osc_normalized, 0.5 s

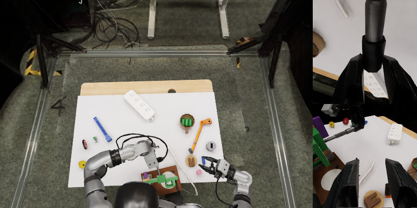R 195 -239 219, 45 86 -24, 89 -46 0, 31. L 279 -16 163, 23 -17 -96, -26 94 -22, 22. Camera 65 -42 1196, 38 0 -92, -3 -100 -1

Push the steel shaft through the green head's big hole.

[0.000, 0.000, 0.000, 0.000, 0.000, 0.000, 0.22, 0.057, 0.006, -0.014, -0.003, 0.000, 0.010, 1.00]
